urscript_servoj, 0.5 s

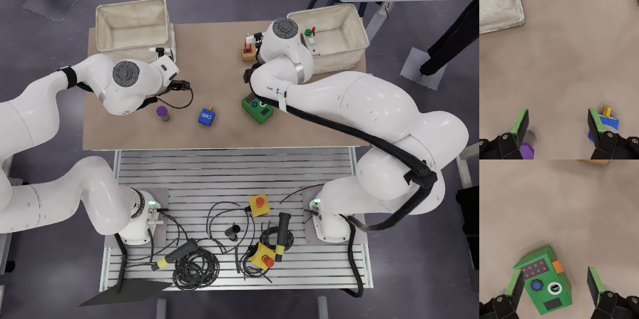R joints 9 -8 25 -133 7 136 14, 447 -104 118, 14 12 -98, 30 -95 -7, 82. L joints -62 -36 39 -157 46 148 -50, 419 217 120, 39 -16 -90, -12 -98 13, 74. Camera -141 -26 1069, 28 0 -96, -1 -100 -1
servoj([0.1637, -0.1376, 0.4361, -2.3255, 0.1219, 2.3801, 0.2390]) # right
rq_move(1) # right
servoj([-1.0762, -0.6308, 0.6889, -2.7402, 0.8015, 2.5765, -0.8787]) # left
rq_move(27) # left

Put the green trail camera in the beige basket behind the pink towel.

servoj([0.3018, -0.2782, 0.4198, -2.6424, 0.2529, 2.6393, -0.1812]) # right
rq_move(0) # right
rq_move(25) # left
